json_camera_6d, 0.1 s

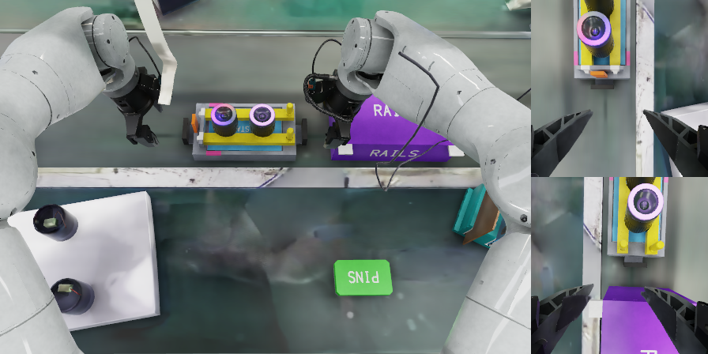R 133 -107 853, -19 37 91, 0 -93 38, 78. L -229 -110 850, 17 38 91, -1 92 -38, 78. Camera 859, 1 -38 -92
{"right": {"position": [0.133, -0.107, 0.853], "rotation": [-0.982, -0.072, -0.172, 0.002, -0.926, 0.377], "gripper": 0.078}, "left": {"position": [-0.229, -0.110, 0.850], "rotation": [0.985, -0.060, -0.159, -0.006, 0.924, -0.382], "gripper": 0.078}}

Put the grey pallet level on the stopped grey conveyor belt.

{"right": {"position": [0.140, -0.103, 0.842], "rotation": [-0.983, -0.068, -0.173, -0.002, -0.926, 0.377], "gripper": 0.078}, "left": {"position": [-0.236, -0.104, 0.839], "rotation": [0.986, -0.062, -0.157, -0.003, 0.924, -0.383], "gripper": 0.079}}
